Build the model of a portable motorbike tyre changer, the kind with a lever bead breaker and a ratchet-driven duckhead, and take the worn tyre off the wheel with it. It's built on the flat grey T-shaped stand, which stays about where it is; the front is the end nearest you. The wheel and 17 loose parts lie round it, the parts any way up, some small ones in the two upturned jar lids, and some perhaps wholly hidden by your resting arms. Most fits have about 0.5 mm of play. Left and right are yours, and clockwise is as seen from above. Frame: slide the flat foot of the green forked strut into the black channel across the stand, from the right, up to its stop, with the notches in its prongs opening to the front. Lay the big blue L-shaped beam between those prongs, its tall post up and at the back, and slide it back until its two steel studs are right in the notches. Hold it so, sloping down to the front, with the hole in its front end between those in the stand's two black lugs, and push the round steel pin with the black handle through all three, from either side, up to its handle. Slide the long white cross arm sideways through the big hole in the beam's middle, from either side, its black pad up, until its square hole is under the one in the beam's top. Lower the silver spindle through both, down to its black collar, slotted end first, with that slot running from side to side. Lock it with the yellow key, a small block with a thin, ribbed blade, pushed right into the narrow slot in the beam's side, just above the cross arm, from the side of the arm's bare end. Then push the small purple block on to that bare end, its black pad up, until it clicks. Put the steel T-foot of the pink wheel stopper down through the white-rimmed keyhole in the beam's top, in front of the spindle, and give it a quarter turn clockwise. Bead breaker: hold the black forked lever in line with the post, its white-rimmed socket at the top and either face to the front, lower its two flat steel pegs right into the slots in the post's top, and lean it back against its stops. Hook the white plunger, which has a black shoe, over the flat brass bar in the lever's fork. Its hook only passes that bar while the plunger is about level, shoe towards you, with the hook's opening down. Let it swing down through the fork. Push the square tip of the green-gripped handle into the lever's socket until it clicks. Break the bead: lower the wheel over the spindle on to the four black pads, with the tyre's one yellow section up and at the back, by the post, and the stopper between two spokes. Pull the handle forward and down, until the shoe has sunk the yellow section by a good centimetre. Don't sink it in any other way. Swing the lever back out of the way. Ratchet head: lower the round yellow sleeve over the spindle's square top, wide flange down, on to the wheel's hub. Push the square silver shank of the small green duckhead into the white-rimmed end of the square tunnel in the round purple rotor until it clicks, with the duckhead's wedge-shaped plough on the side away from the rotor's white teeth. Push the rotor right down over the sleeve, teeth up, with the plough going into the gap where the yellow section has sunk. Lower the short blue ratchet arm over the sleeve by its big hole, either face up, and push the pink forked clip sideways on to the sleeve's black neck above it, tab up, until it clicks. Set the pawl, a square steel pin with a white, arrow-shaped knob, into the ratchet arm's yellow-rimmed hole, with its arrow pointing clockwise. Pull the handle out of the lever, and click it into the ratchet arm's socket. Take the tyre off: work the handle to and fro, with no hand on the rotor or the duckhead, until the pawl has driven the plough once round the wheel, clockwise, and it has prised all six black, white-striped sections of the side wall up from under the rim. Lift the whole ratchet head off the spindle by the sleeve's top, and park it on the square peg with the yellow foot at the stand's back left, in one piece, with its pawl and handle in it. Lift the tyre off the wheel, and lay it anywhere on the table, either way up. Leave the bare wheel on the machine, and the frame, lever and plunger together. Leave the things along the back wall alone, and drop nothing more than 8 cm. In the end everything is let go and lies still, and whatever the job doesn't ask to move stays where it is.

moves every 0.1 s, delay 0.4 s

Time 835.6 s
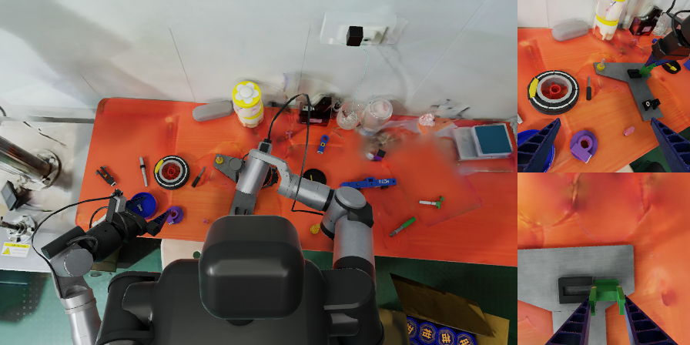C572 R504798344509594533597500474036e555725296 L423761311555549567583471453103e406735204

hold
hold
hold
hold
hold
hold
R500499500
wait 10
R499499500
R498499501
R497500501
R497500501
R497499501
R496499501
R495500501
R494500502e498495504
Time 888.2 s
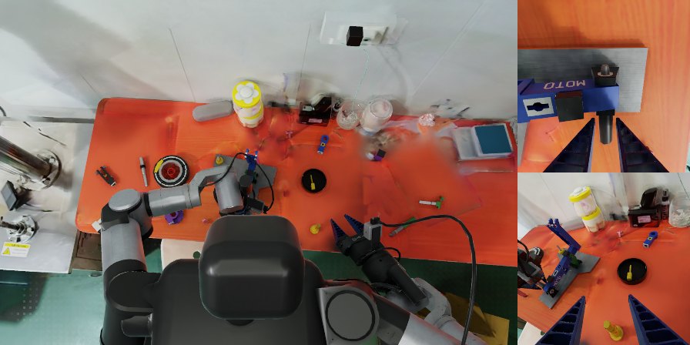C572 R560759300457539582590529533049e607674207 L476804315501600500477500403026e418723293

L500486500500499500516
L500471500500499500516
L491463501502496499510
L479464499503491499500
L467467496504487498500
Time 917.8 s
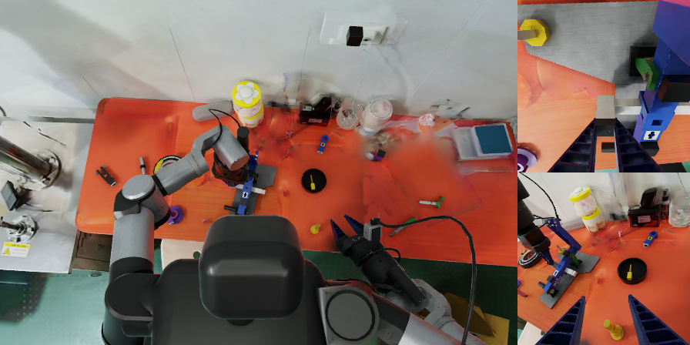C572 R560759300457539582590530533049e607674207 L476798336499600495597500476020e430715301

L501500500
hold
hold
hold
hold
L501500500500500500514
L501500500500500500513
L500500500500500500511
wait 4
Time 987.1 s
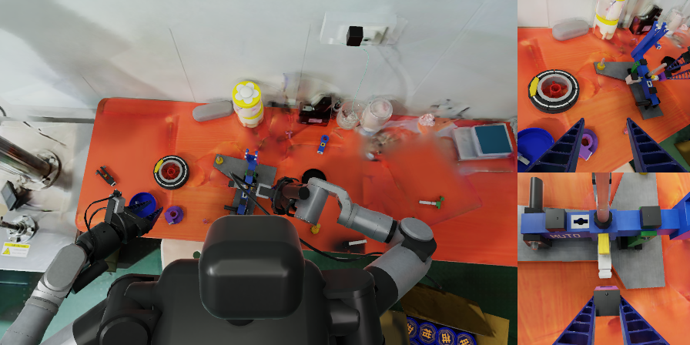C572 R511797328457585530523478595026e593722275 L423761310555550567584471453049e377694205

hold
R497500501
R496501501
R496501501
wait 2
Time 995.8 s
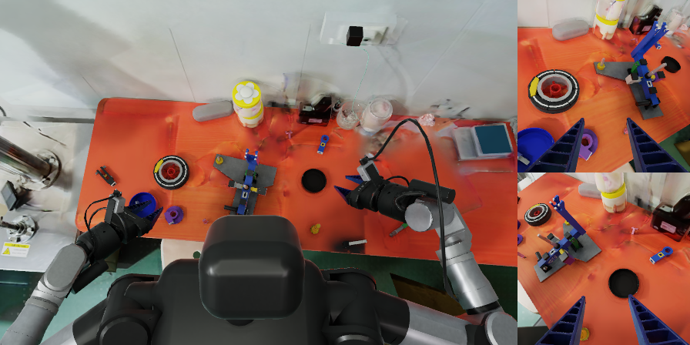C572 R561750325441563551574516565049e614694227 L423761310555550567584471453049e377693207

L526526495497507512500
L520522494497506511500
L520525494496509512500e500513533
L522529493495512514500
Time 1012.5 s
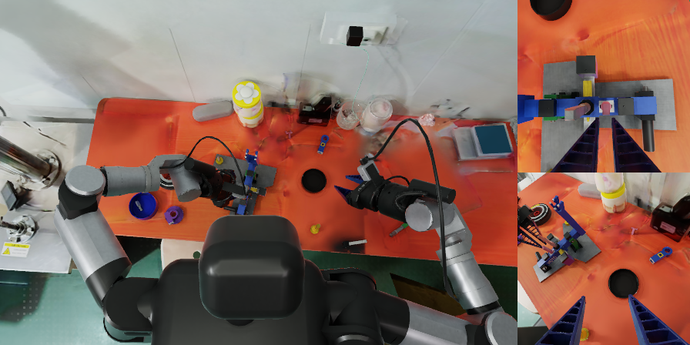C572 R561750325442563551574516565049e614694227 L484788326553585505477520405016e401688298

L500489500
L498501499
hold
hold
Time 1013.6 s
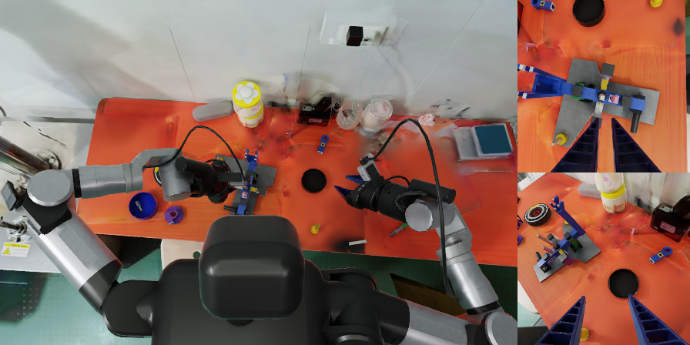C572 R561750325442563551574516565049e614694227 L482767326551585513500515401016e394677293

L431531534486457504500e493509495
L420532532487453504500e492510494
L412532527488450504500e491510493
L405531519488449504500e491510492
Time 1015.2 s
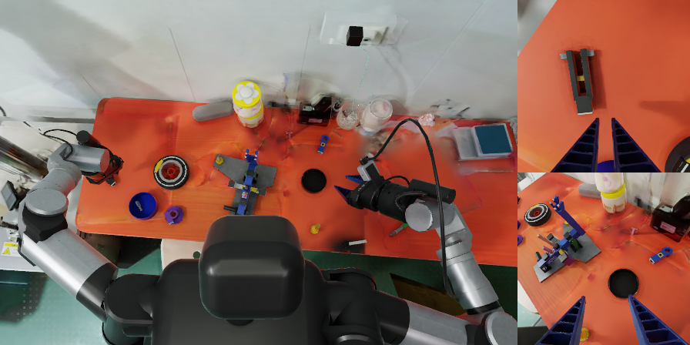C572 R561750325442563551574516565050e614694227 L368799344486598517575499567016e384688283

hold
hold
L499505500500500500531
L497510500500500501531
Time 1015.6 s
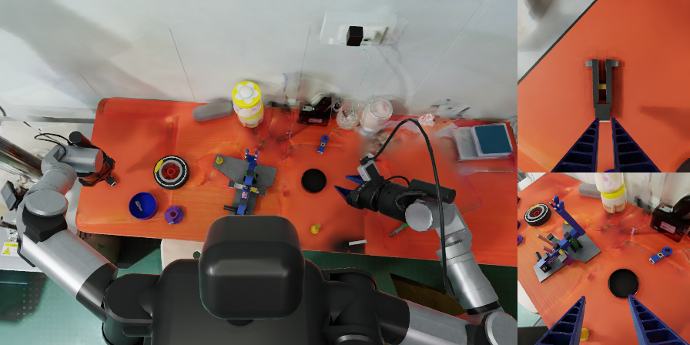C572 R561750325442563551574516565050e614694227 L363798343484597516569500572016e383689283

L496512500500500501520
L495512500
L495512501
L496512502
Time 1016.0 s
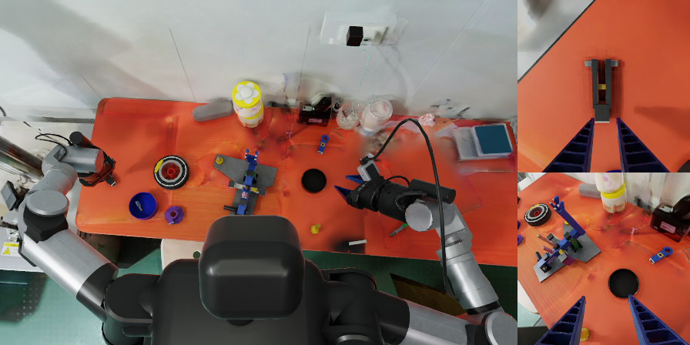C572 R561750325442563551574516565050e614694227 L363800343483597516570500572035e384690283

L497510502e502514499
L497508501e501512498
L498507500
L498506500
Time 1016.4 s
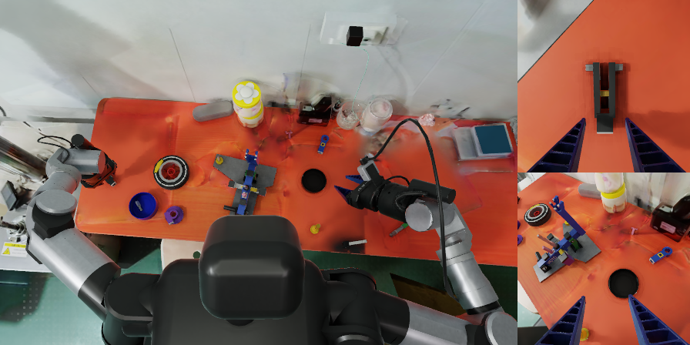C572 R561750325442563551574516565050e614694227 L362805343483597516570501571046e386694284

L498506501
L499506502
L499505501
L499502500
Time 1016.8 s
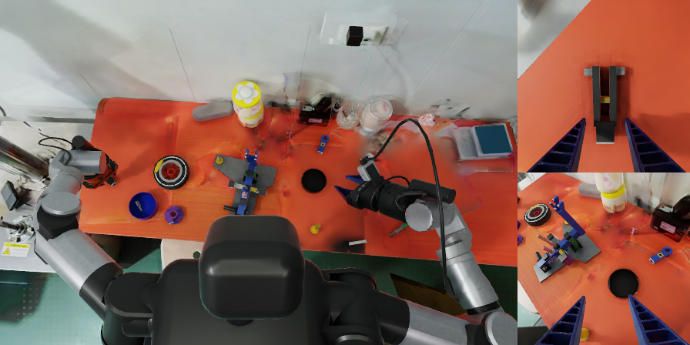C572 R561750325442563551574516565050e614694227 L361808344483597516570501572046e387699284

hold
hold
hold
L499500500500500500460
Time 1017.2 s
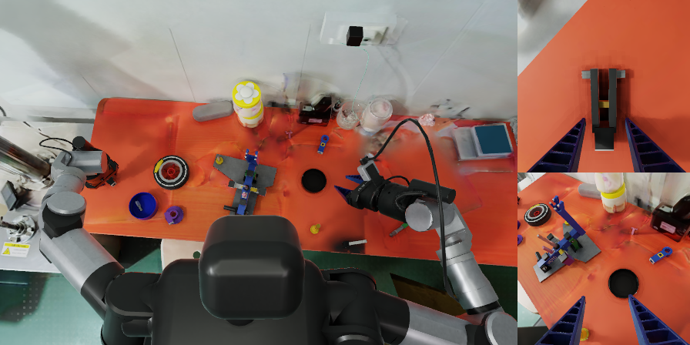C572 R561750325442563551574516565050e614694227 L361810344483597516570501572046e388701285

L499500500500500500460
L500500500500500500467
L500501500500500500476
L500501500500500500476
L500500500500501500476
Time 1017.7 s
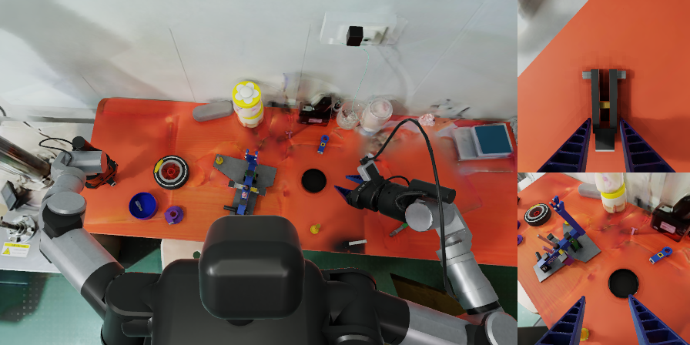C572 R561750325442563551574516565050e614694227 L361810344483597516570501572030e388701285

L501500499
hold
hold
hold
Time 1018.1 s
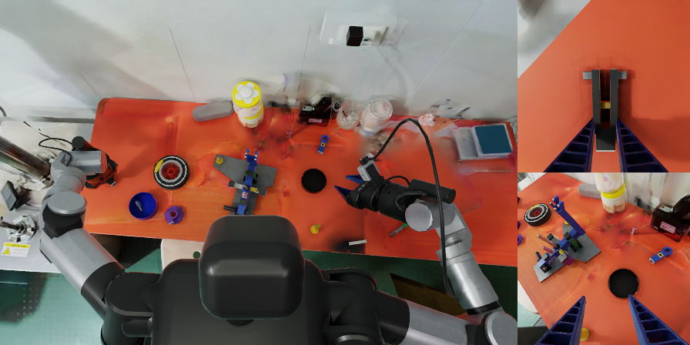C572 R561750325442563551574516565050e614694227 L361810344483597516570501572025e388701285

Le497510492
Le495521485
L502501501e497528482
Le502532483
L493505487497496500490e506538482
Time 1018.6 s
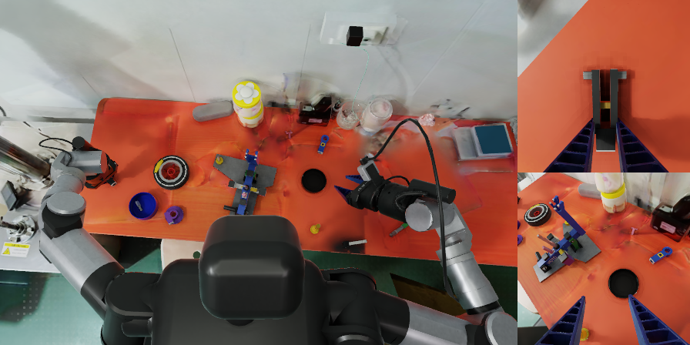C572 R561750325442563551574516565050e614694227 L361810344482597516571501571025e388702284

L487511474494496501490e512545481
L485512471494495501490e515546482
L481513467494493501490e512538483
L478514463493492501490e508530484
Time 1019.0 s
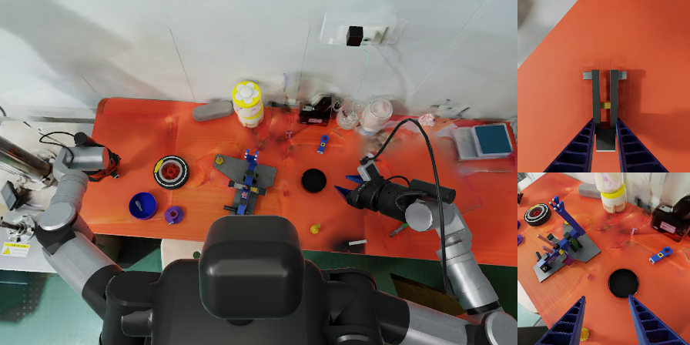C572 R561750325442563551574516565050e614694227 L364807351484596522573496568025e388709281

L477515461492492501490e504522486
L479515462492492501490
L481514464493493501490
L481514465493494501490
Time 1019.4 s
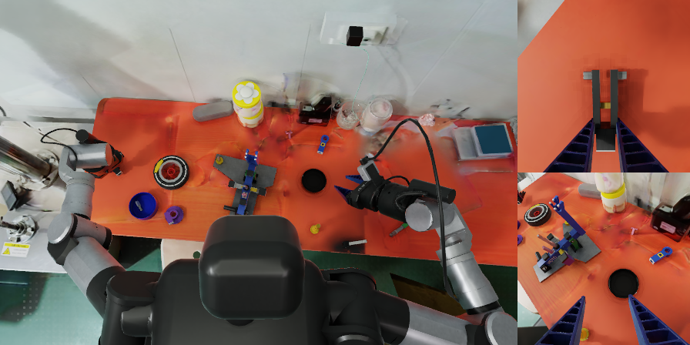C572 R561750325442563551574516565050e614694227 L366806354485596524575496566025e391716280

L481513466492495502490
L480513466492495502490
L481513467493495502490
L487509477495496501490
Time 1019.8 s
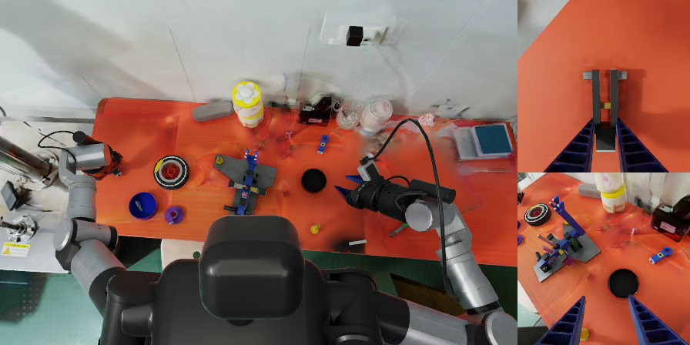C572 R561750325442563551574516565050e614694227 L366807353485596523573495568025e393720278

L493504488497498501490
L496502493
L498502496
L498501497
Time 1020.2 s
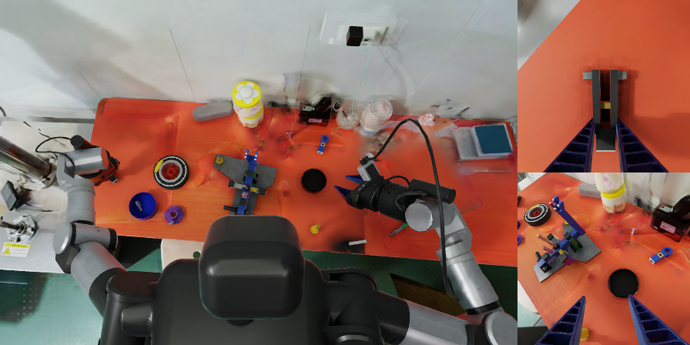C572 R561750325442563551574516565050e614694227 L362809346484597518571499570025e392721277

L498501498
hold
hold
hold
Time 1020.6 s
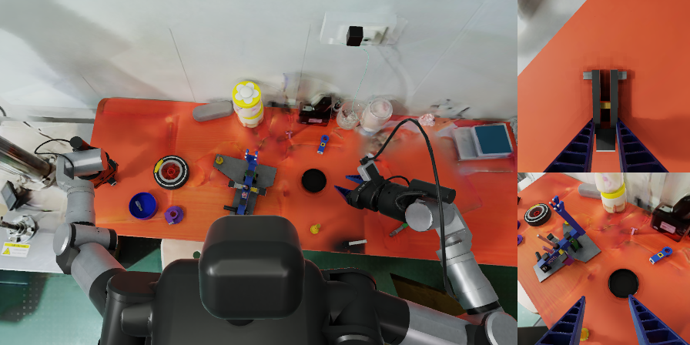C572 R561750325442563551574516565050e614694227 L361810344483597516570500571025e392721276

hold
L500488499
L500476499
L507465509504498494490
L517462516506496488490
L521459520507495485490
L524458523508495484490
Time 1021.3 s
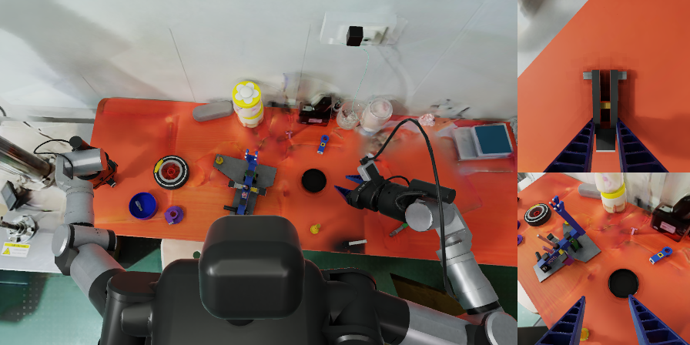C572 R561750325442563551574516565050e614694227 L361807343483597515570501572025e391721276

L525459523508495483490
L525461521508494483490
L524466518507494483490
L524470515506494482490
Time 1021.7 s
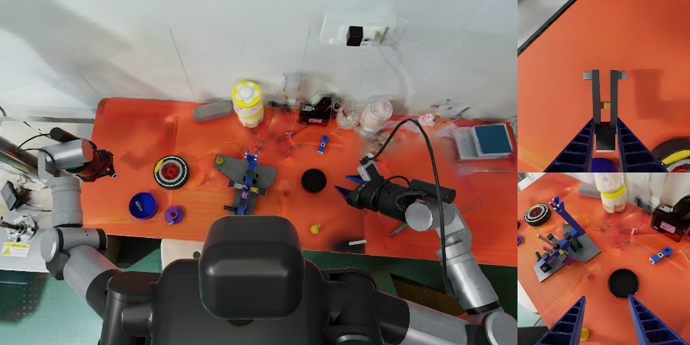C572 R561750325442563551574516565050e614694227 L368793349499598521564484575025e387717274

L525474511504494482490
L526478508503494482490
L526481507503494481490
L525483505503494481490
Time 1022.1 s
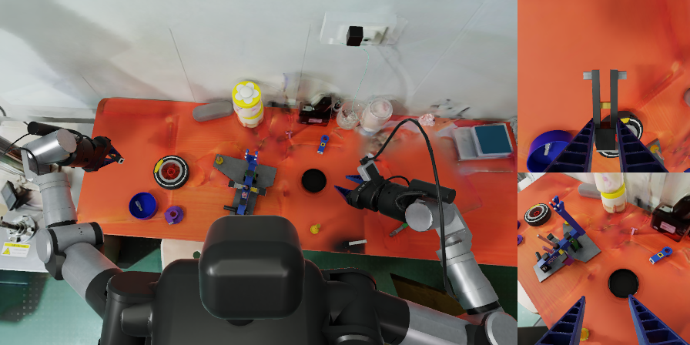C572 R561750325442563551574516565050e614694227 L379779356521592532551462577025e386714276

L524485503502494482490
L524486502502494482490
L525487501502494481490
L524489499501494481490
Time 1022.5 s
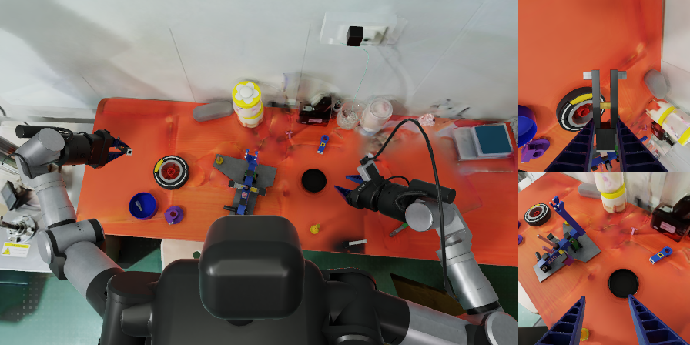C572 R561750325442563551574516565050e614694227 L390770359542582539531447579025e387714276

L524490499501494482490
L524490499501495482490
L524490499501495482490
L524490499501494481490
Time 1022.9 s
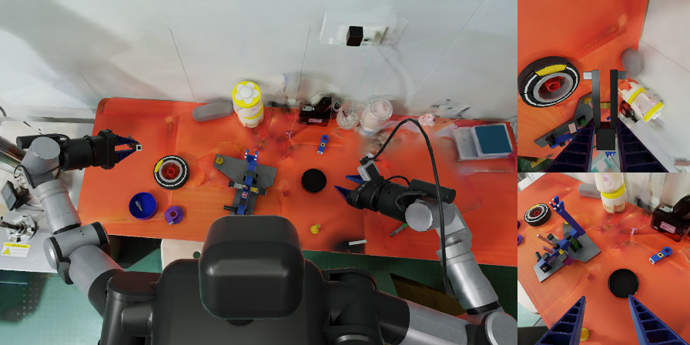C572 R561750325442563551574516565050e614694227 L400765360559567545508440580025e388719273

L524490499501494481490
L523490498501494482490
L523489499501494482490
L523490499501494482490
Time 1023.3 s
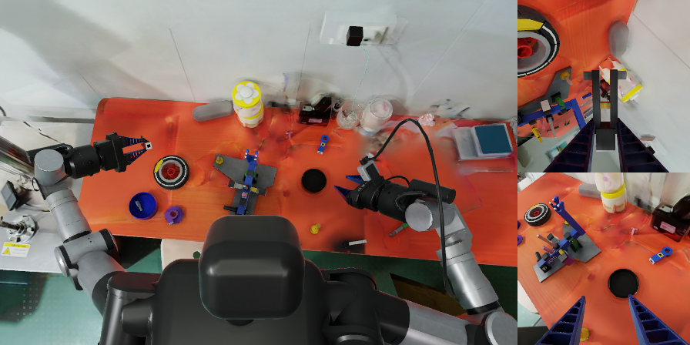C572 R561750325442563551574516565050e614694227 L411762359571549550485440579025e392727270

L523490499502494482490
L523490498502494481490
L523490498501494481490e521518484
L524490498500494482490e523517483
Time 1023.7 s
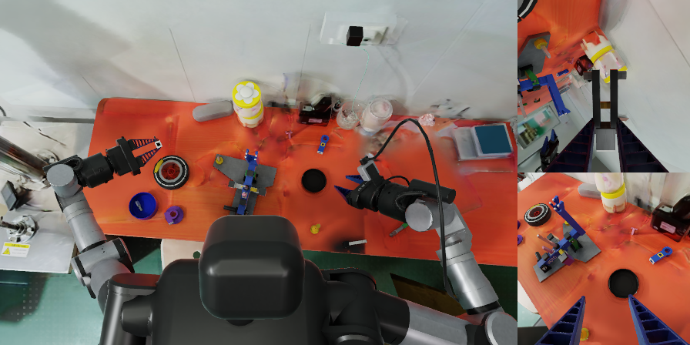C572 R561750325442563551574516565050e614694227 L421758359577529557463447576025e399736264

L527491496500494483490
L529489496501493482490
L530488496500492483490
L532489495499491484490
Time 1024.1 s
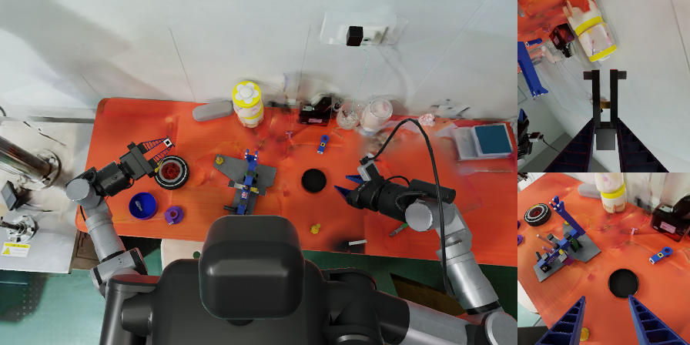C572 R561750325442563551574516565050e614694227 L431754358576507564443459571025e409744258

L520492496500494490490e515506476
L521493495499494493490e509504474
L529494494497493493490
L534491492497493491490
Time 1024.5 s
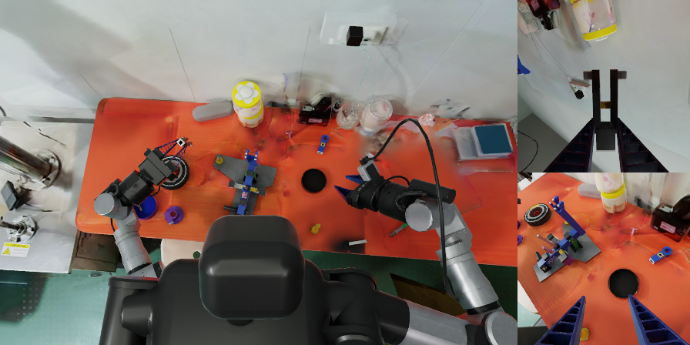C572 R561750325442563551574516565050e614694227 L444751357568489572427477565025e423751250

L530491493497492494490
L533493491496492496490
L537492489495492496490
L525493492497495498490
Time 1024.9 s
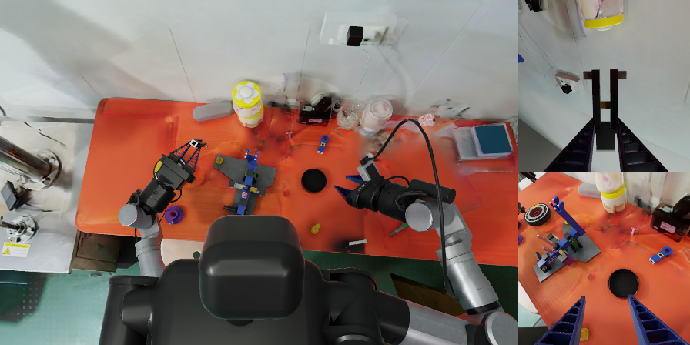C572 R561750325442563551574516565050e614694227 L454749356558483580419489557025e433753239

L525494492496495500490
L529495492494492501490e493496483
L537492488494492501490e482496489
L526494491496495501490
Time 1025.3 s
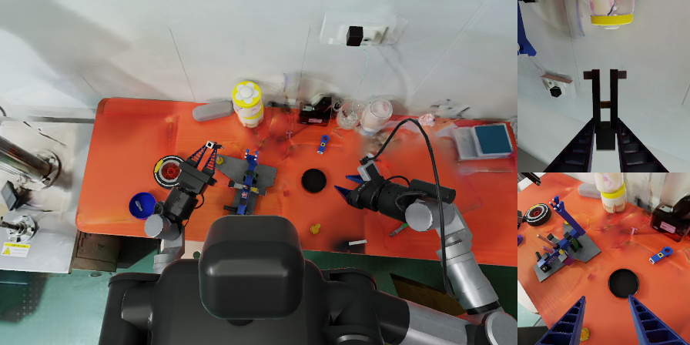C572 R561750325442563551574516565050e614694227 L467747353547485587412497547025e436752226

L525492492497496500490
L525494493495494501490
L530493491496497501490e485502523
L524494493497497501490
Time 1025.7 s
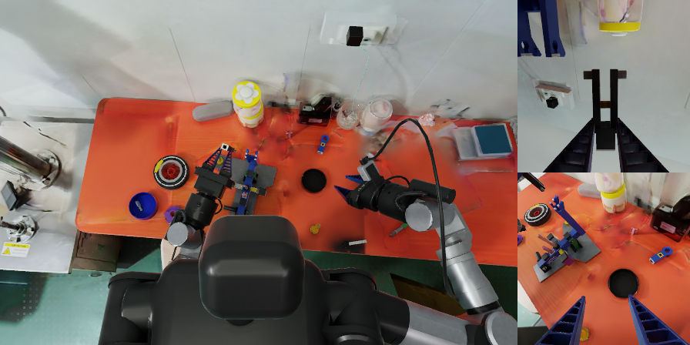C572 R561750325442563551574516565050e614694227 L477746350537494593407499537025e432751222

L517495495497497501490
L513495496e502502511
L508499499499499499490e497501512
L505503500
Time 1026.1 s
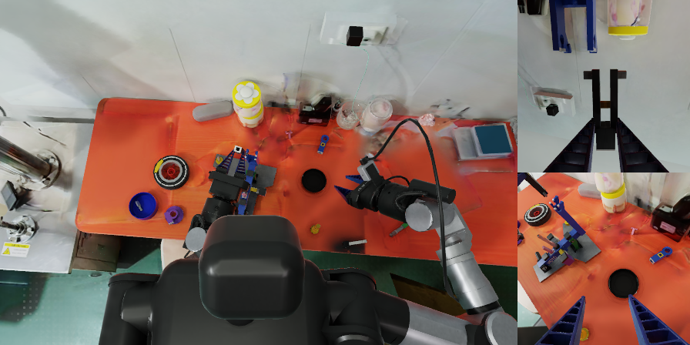C572 R561750325442563551574516565050e614694227 L486745348529500596404500529025e424751228

L504506500500499501490
L504505501
L504505500e494500513
L503505500499499500490e491500516
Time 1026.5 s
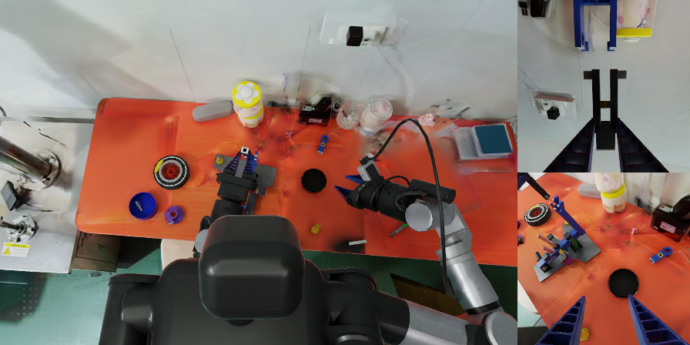C572 R561750325442563551574516565050e614694227 L491744347526503597403501526025e425752232

L504503501
L503502500
hold
Le496500506
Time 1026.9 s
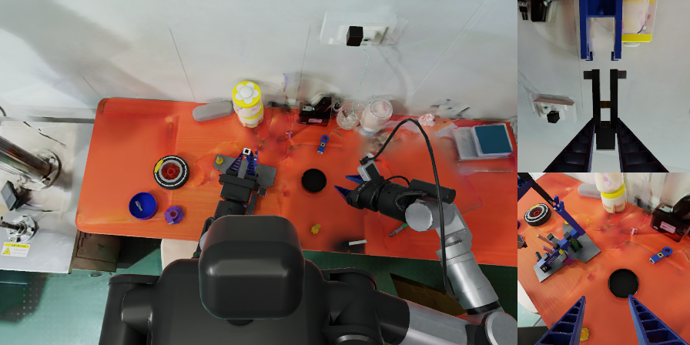C572 R561750325442563551574516565050e614694227 L492747347524504597403500524025e426752233

Le496500506
hold
hold
hold
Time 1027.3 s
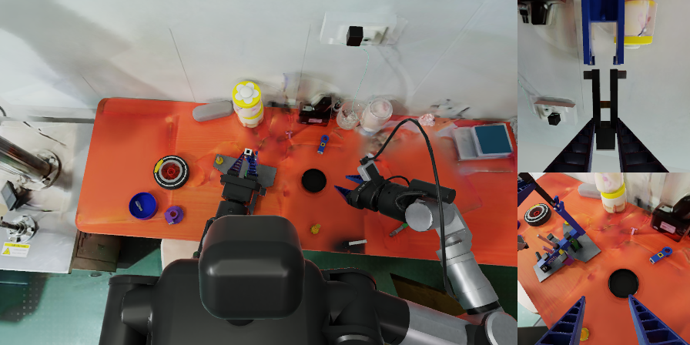C572 R561750325442563551574516565050e614694227 L493748347524504597403500524025e425752236

L500502500
L500504500
L500504501
L500503501e491498510
L500502501e490498512
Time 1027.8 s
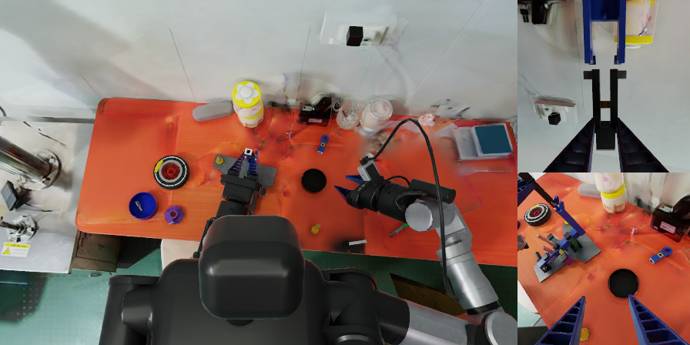C572 R561750325442563551574516565050e614694227 L493748347524504597403500524025e424752237

L501501500
L501502500
L500502500
L500504501
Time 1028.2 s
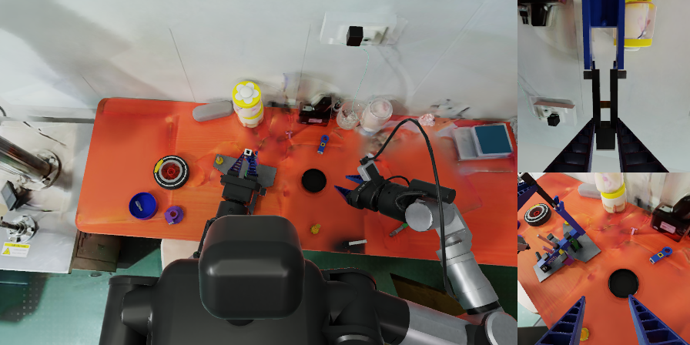C572 R561750325442563551574516565050e614694227 L493749347524504597403500524025e423752238

L500505501e494498508
L500505501e494498509
L501506501
L501506501
